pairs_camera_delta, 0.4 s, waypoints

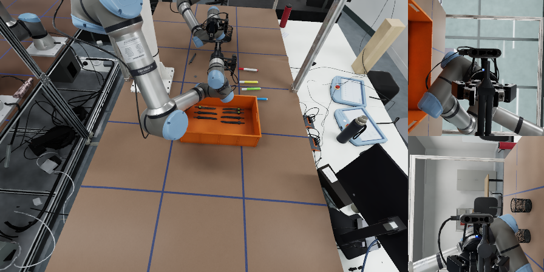R 77 -499 1154, 7 -80 60, -3 60 80, 30. L 40 -547 1186, -7 83 -56, 3 -55 -83, 12. Camera 1009, 3 -56 -83

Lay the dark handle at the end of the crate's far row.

R: position x=-1 y=-24 z=+13 rotation rx=+2.6 ry=+0.1 rz=+0.0 grip=-1 | L: position x=+0 y=+7 z=-7 rotation rx=-0.9 ry=-0.3 rz=+0.3 grip=-12
